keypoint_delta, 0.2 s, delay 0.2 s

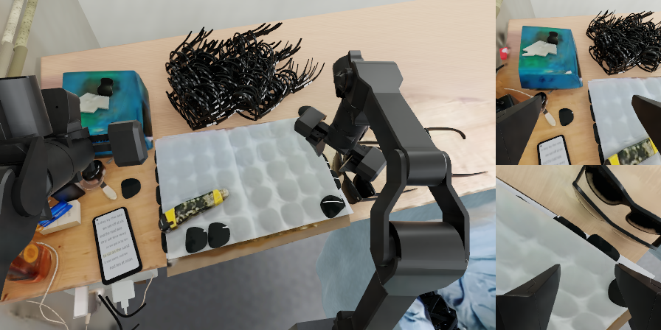R 176 557 366, -1 100 8, 75 6 -66, 52. L -249 395 305, -8 63 78, 99 -2 11, 86. Camera 676, -1 84 54, 100 1 0

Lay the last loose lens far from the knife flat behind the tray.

R503525433503507482498495464 L500500500
